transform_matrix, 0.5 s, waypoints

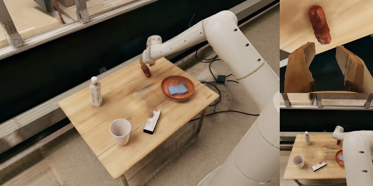R 806 -190 94, 52 -23 -82, 53 84 10, 91. Camera 20 542 952, 52 -45 -73, -65 -76 0
matrix: -0.673 0.530 0.517 0.806 0.487 0.843 -0.230 -0.190 -0.557 0.097 -0.825 0.094; gripper: 0.091

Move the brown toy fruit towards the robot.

matrix: -0.742 0.395 0.542 0.817 0.317 0.919 -0.236 -0.203 -0.591 -0.003 -0.807 0.082; gripper: 0.090
